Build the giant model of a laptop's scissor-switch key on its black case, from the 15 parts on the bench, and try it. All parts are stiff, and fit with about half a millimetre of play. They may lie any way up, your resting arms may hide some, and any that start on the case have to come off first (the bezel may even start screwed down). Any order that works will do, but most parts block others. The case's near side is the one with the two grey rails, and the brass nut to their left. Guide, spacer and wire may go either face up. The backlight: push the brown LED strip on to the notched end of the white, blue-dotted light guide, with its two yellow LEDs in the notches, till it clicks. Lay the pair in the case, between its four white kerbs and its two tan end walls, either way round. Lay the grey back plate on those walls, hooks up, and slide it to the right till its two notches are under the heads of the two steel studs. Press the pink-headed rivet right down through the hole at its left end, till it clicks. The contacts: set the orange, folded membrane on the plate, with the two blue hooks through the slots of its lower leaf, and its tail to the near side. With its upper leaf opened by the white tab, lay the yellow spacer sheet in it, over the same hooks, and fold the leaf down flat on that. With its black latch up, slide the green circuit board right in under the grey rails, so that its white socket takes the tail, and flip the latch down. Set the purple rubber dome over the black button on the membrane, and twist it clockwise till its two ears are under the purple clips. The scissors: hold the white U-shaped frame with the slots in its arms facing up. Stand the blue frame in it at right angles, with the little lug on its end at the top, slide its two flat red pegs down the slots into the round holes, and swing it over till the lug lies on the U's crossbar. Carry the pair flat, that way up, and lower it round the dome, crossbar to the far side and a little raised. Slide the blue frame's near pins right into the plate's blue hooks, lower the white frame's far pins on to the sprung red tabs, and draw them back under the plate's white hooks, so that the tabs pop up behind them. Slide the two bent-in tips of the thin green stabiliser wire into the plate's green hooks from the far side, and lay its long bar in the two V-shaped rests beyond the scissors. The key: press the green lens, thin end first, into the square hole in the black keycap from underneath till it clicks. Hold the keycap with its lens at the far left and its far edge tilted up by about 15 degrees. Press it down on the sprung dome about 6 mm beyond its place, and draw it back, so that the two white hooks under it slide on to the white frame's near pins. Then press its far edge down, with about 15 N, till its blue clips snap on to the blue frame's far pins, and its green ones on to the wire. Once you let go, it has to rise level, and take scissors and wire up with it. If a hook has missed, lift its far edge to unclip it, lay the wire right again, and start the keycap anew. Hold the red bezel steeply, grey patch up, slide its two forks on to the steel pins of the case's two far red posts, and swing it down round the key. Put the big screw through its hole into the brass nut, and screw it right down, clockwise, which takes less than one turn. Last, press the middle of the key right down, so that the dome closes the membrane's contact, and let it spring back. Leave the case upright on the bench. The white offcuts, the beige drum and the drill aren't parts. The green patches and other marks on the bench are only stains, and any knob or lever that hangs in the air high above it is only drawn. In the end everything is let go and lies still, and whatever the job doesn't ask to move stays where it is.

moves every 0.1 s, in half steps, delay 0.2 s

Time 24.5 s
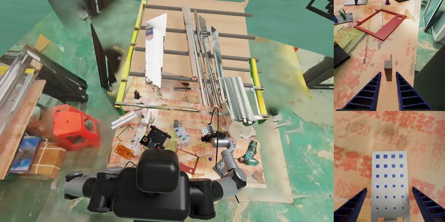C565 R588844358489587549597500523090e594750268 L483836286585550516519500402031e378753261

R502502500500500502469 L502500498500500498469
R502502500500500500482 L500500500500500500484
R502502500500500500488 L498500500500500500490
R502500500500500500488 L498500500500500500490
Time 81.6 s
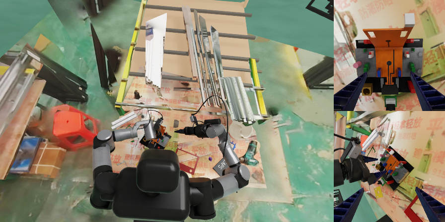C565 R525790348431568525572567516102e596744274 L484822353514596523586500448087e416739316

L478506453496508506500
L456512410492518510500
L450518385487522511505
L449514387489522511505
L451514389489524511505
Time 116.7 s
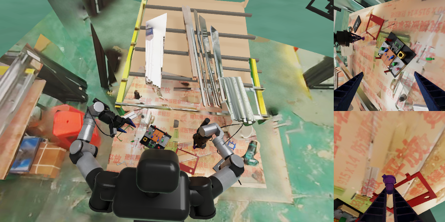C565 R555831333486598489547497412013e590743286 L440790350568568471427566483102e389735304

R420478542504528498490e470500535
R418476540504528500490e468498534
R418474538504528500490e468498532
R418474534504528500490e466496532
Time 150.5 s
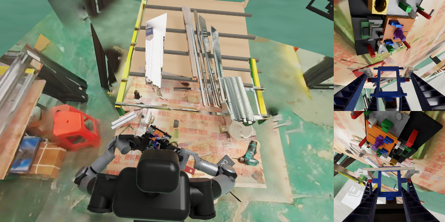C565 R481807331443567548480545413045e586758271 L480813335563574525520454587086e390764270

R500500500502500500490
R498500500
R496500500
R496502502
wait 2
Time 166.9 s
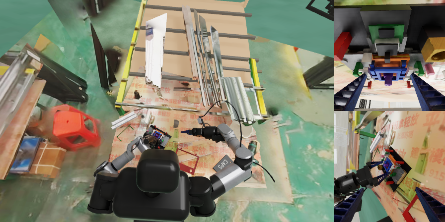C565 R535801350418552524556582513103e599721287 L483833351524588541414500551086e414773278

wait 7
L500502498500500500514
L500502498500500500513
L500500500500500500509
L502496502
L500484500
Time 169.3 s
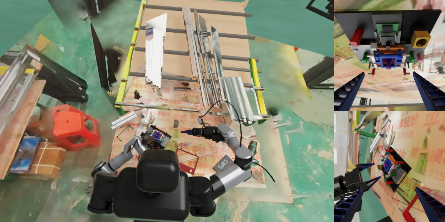C565 R535801350418552524556582513103e599721287 L480821346523589540414499551098e410772278

L504492504
L504492504
L504494506
L504494506
L502496504
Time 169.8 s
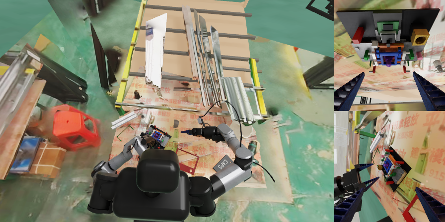C565 R535801350418552524556582513103e599721287 L480819346523589540414499551098e410772278

L502496502
L502496502
L502496502
L502498502
L502498502
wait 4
L458504504503524518486
L414510504504550536486
L395512509504558542476
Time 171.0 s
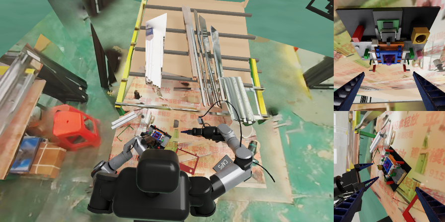C565 R535801350418552524556582513103e599721287 L478819346523589540416497554095e408770279

L400510507502558542483
L398512507500558540472e445452517
L398514507498558538479e451452512
L396514507494558538469
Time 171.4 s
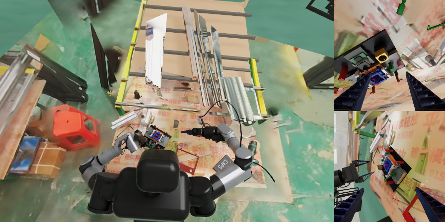C565 R535801350418552524556582513103e599721287 L455822347510594533457474586061e393758285

L396512507492560538478
L398512507490560536482
L396514505488558535492
L396514507486558533500
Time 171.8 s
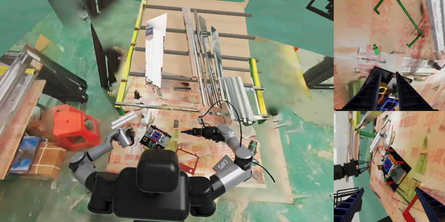C565 R535801350418552524556582513103e599721287 L436825348499596527501473596029e384749288

L396514507484560531500e484468507
L396514507482560531500e488474505
L396514503481558529500
L438506503489532517500
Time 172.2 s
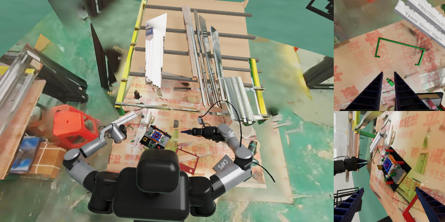C565 R535801350418552524556582513103e599721287 L414828349487597521550488586024e380740290

L480502501498506504500
hold
hold
hold
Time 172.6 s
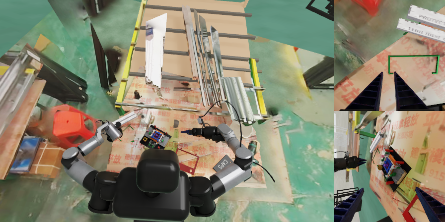C565 R535801350418552524556582513103e599721287 L404829350481597518566499575024e379737291

hold
L500512502
L498524504
L496530502
L494530502
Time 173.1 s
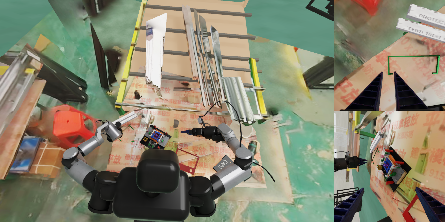C565 R535801350418552524556582513103e599721287 L404831350482597518567499575024e379738291

L496524500
L496524500
L496528502
L494530502
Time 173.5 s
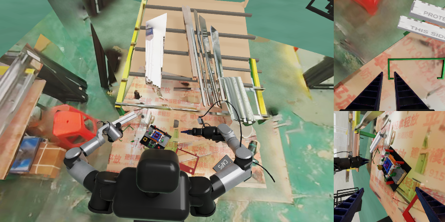C565 R535801350418552524556582513103e599721287 L403835351481597518566499575024e381740291

L494526502
L496516502
L498516500
L498518502
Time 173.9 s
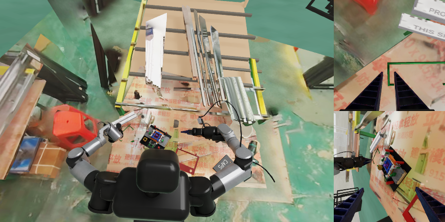C565 R535801350418552524556582513103e599721287 L403841351481597518566499575024e382743291

L496520500
L496512500
L498508500
L500506502
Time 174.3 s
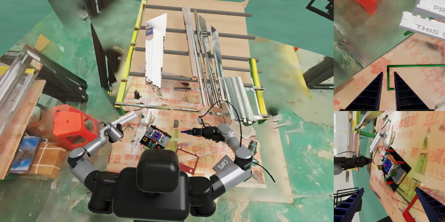C565 R535801350418552524556582513103e599721287 L402844352481597518566499575024e384744291

L498504500500500502476
L500502500500500502476
L500500500500500500490
hold
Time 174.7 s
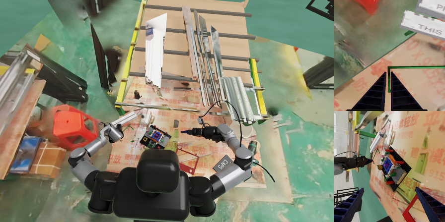C565 R535801350418552524556582513103e599721287 L402845352481597517566500575008e384745291

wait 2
L502488500
L502476500
L500478502
L502478504
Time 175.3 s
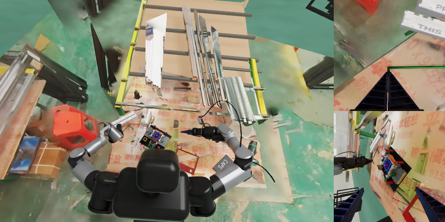C565 R535801350418552524556582513103e599721287 L402843351481597517566500575004e384744291

L500474502
L502476504
L502488502
hold
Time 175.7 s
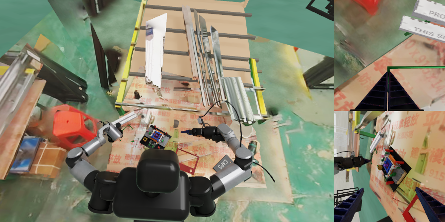C565 R535801350418552524556582513103e599721287 L402839351481597517566500575004e382742291

hold
hold
L543474514498524498497
L589450526498550496497
L616444536500560496497
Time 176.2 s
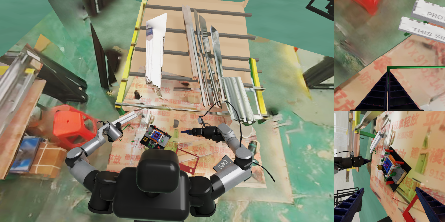C565 R535801350418552524556582513103e599721287 L403837352482597517569500572004e382741292

L617452530500562496497
L621460532502562496497
L616464534504562498497
L621470532506564498497
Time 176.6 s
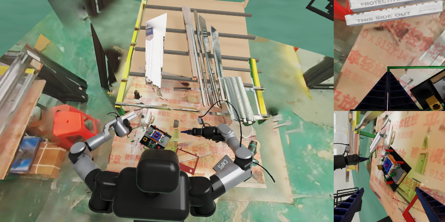C565 R535801350418552524556582513103e599721287 L426827358493597523593498537004e387739300

L616474534508564498497
L621484532510564498497e560514533
L618488534512562501497e567516531
L613506532514556501497
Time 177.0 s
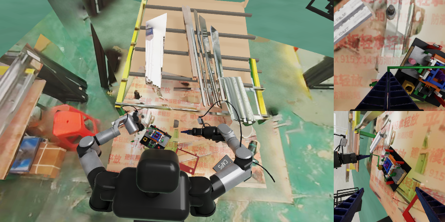C565 R535801350418552524556582513103e599721287 L451821365507596527599496489004e398739308

L604520533514554501497
L557546517508530502497
L514560509502506502497
L494544498
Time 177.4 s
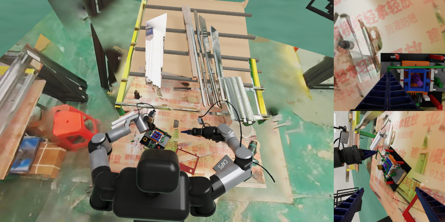C565 R535801350418552524556582513103e599721287 L474823371519593531587499450004e410742313

L496516498
hold
hold
hold
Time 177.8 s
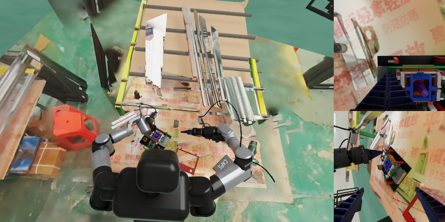C565 R535801350418552524556582513103e599721287 L474829371518593531586500449004e414745312

hold
L500506500
L500510498
L500512498
L500512498
L498510500
L498508498
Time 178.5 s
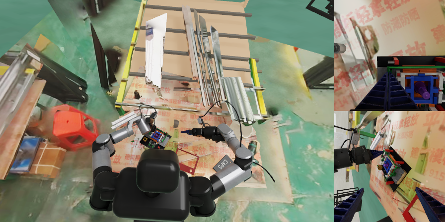C565 R535801350418552524556582513103e599721287 L474831371518593531586500449004e414746312

L498506496
L496504492
L494502490
L493500490
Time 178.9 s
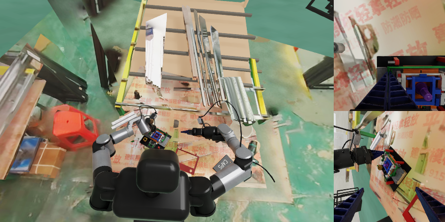C565 R535801350418552524556582513103e599721287 L474832371518593531586500449004e414746312

L494500490
L494500492
L496504496490500506497
L496508498481500511497
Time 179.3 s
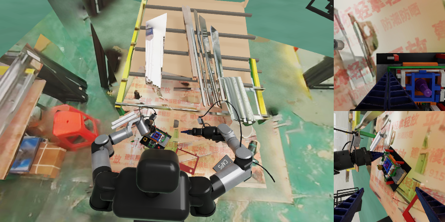C565 R535801350418552524556582513103e599721287 L473832369518593531586500449004e413746311

L498504502488500507497
hold
hold
hold
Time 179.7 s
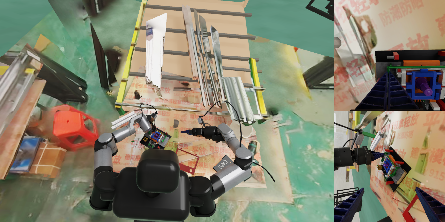C565 R535801350418552524556582513103e599721287 L473833369514596523586500448004e418745313

hold
L500500500500500500514
L500500500500500500514
L500500500500500500510
hold
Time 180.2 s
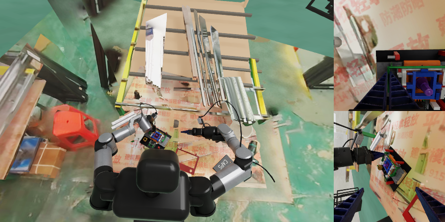C565 R535801350418552524556582513103e599721287 L472833369514596523586500449011e418745314

L500488498
L498476496
L498470498
L500474498
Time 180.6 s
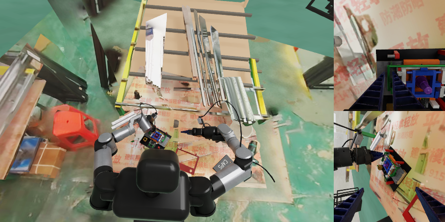C565 R535801350418552524556582513103e599721287 L472832368514596523586500448016e417744314

L500472498
L500470496
L498470498
L500470496
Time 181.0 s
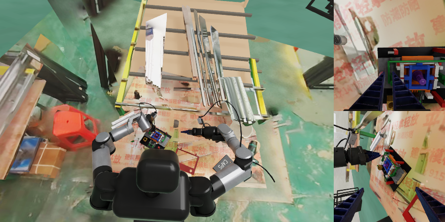C565 R535801350418552524556582513103e599721287 L472826368514596523586500448016e414742314

L498470498
L500470498
L498470498
L500480498
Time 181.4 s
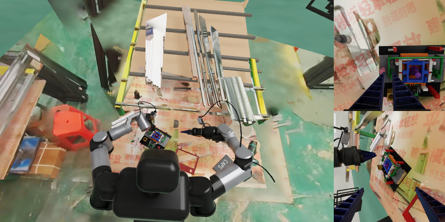C565 R535801350418552524556582513103e599721287 L471820367514596523586500448016e412740315

L500492500
hold
hold
hold
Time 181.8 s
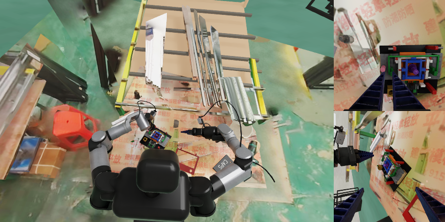C565 R535801350418552524556582513103e600721286 L471817367514596523586500448016e411738315

R467484518489528515500 L467512478495520516505
R436468537481558529500 L434524457488542531505
R438468533476564535500 L420528450482548535508
R456470532474562537500 L420526452480548533506
R482478535470562537500 L418528454478548531506
R498480534470562537500 L418528450476550531500
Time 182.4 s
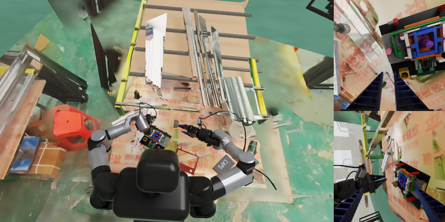C565 R524795360425540553533592477103e602725279 L456822357497599510562510422025e410737316

R521488529470562537500 L418526452473548529500
R535494524468562538500 L420526450471548525500
R555504519468562538500 L453516474483526513500
R566506511468562538500 L484506491496506506500
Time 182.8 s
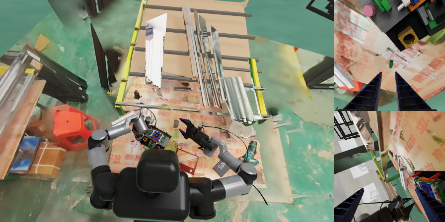C565 R527793366443537573496588452103e603735268 L442827348480598497531503405028e410736316

R582516502468562538500
R588520494468562538500
R601532479468564536500
R604532467468564534500
